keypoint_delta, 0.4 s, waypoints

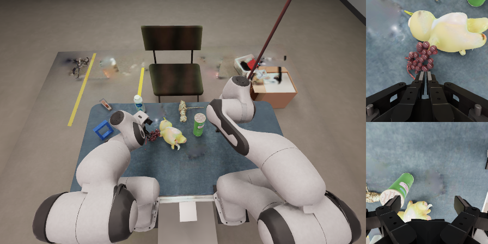R 179 807 466, -12 99 1, 6 2 -100, 85. L -210 933 467, 20 95 25, 78 0 -63, 5. Camera 1109, 0 86 51, 100 0 0

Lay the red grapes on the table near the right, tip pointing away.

R500500500500500500500500500 L466529514564490448499494548
